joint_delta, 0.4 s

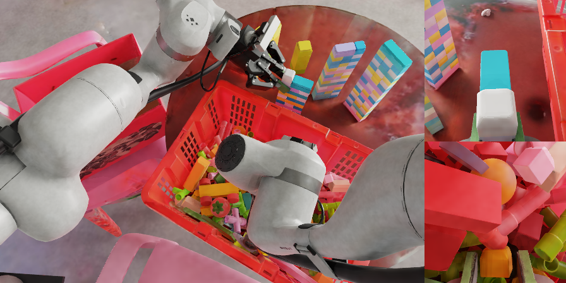R joints 33 12 16 -140 -26 123 96, 286 -245 57, -2 -52 -85, -41 -77 48, 36. L joints -54 65 34 -54 -96 103 109, 541 -193 175, -33 -81 -49, -93 37 1, 24. Camera 102 -74 878, 37 6 -93, 6 -100 -4

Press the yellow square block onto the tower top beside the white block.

R497499499489495512503499 L498503501500502503502476
